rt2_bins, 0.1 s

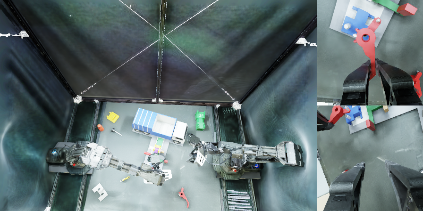R -5 -192 160, -11 60 -79, 83 -39 -41, 31. L -107 -13 94, 18 0 -98, 21 -98 4, 7. Camera -218 11 1257, 44 -2 -90, 3 -100 3

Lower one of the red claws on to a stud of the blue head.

0 128 128 128 128 128 128 128 128 128 126 131 124 128 255
